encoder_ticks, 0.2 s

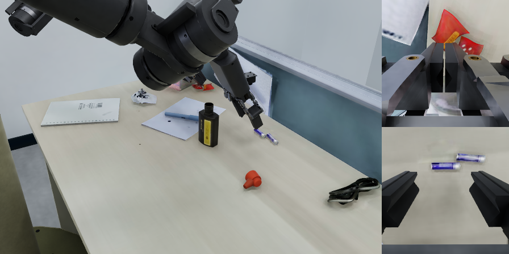R joints -34 89 42 -59 20 82 46, 620 -172 58, 45 -5 -89, -11 -99 0, 55. L joints -128 -107 149 -48 15 70 14, 676 155 34, 63 13 -76, -75 -15 -65, 1. Camera 64 -815 511, 44 75 -50, 86 -51 0
1665,3065,2526,1378,2273,2976,2569,55,590,826,3742,1503,2217,2843,2212,1

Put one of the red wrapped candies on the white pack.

1665,3065,2526,1378,2273,2976,2569,57,592,826,3742,1502,2220,2842,2210,1
